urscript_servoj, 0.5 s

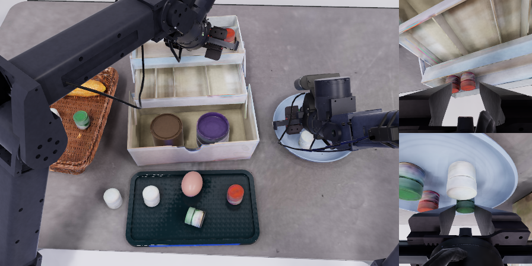R joints 11 99 44 10 1 0, 408 -216 37, 67 15 -73, -21 98 1, 32. L joints -38 121 116 -48 -12 -12, 469 13 193, 58 -18 -79, 32 95 2, 39. Camera -102 -8 715, 56 3 -83, 4 -100 0
servoj([0.1923, 1.7248, 0.7619, 0.1716, 0.0103, 0.0001]) # right
rq_move(162) # right
servoj([-0.6586, 2.1187, 2.0232, -0.8307, -0.2143, -0.2127]) # left
rq_move(142) # left

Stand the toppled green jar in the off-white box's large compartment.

servoj([0.2553, 1.6519, 0.8496, 0.0108, 0.0524, 0.0445]) # right
rq_move(201) # right
servoj([-0.6868, 1.7398, 1.3735, -0.5786, 0.0662, 0.3153]) # left
rq_move(120) # left
